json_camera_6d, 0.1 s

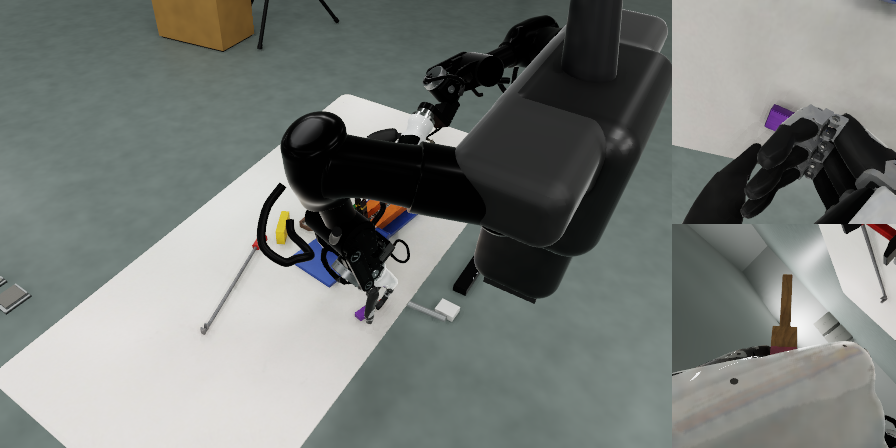R 45 -132 1089, -98 15 -10, 15 99 -1, 21, tips -36 125 220, -31 162 204, -40 120 158, -60 125 150, -80 130 142. L 74 180 1061, 4 89 46, 45 -43 78, 43, tips 36 115 225, 30 174 207, 41 123 159, 61 128 151, 82 134 144. Camera 841, 0 -76 -65
{"right": {"position": [0.045, -0.132, 1.089], "rotation": [-0.102, 0.025, 0.995, 0.152, 0.988, -0.009], "gripper": 0.021, "thumb": [-0.036, 0.125, 0.220], "index": [-0.031, 0.162, 0.204], "middle": [-0.040, 0.120, 0.158], "ring": [-0.060, 0.125, 0.150], "little": [-0.080, 0.130, 0.142]}, "left": {"position": [0.074, 0.180, 1.061], "rotation": [-0.891, -0.178, 0.418, 0.453, -0.427, 0.783], "gripper": 0.043, "thumb": [0.036, 0.115, 0.225], "index": [0.030, 0.174, 0.207], "middle": [0.041, 0.123, 0.159], "ring": [0.061, 0.128, 0.151], "little": [0.082, 0.134, 0.144]}}

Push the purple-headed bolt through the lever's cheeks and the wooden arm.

{"right": {"position": [0.045, -0.132, 1.089], "rotation": [-0.102, 0.024, 0.994, 0.153, 0.988, -0.008], "gripper": 0.000, "thumb": [-0.036, 0.125, 0.220], "index": [-0.031, 0.162, 0.204], "middle": [-0.040, 0.120, 0.158], "ring": [-0.060, 0.125, 0.150], "little": [-0.080, 0.130, 0.142]}, "left": {"position": [0.067, 0.173, 1.071], "rotation": [-0.890, -0.178, 0.419, 0.453, -0.429, 0.782], "gripper": 0.049, "thumb": [0.036, 0.116, 0.224], "index": [0.030, 0.173, 0.207], "middle": [0.041, 0.123, 0.159], "ring": [0.061, 0.128, 0.151], "little": [0.082, 0.134, 0.144]}}
